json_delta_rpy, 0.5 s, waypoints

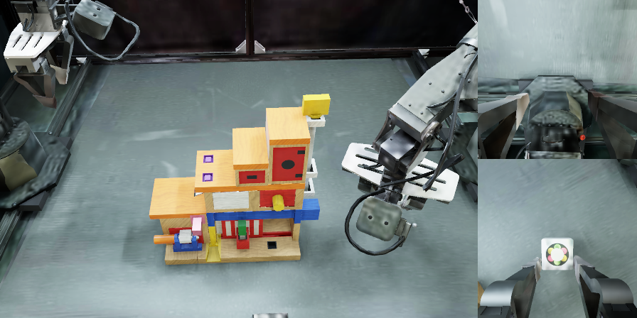R -125 -217 68, 24 -14 -96, -48 -88 1, 37. L -5 317 209, 0 0 -100, -100 0 0, 59. Camera -562 8 586, 72 3 -70, 1 -100 -3

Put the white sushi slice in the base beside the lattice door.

{"right": {"position": {"x": -133.8, "y": 65.5, "z": 11.4}, "rotation": {"roll": 0.9, "pitch": 0.8, "yaw": 14.7}, "grip": 0.00}, "left": {"position": {"x": 0.1, "y": 0.2, "z": -0.1}, "rotation": {"roll": 0.1, "pitch": 0.0, "yaw": 0.0}, "grip": 0.98}}
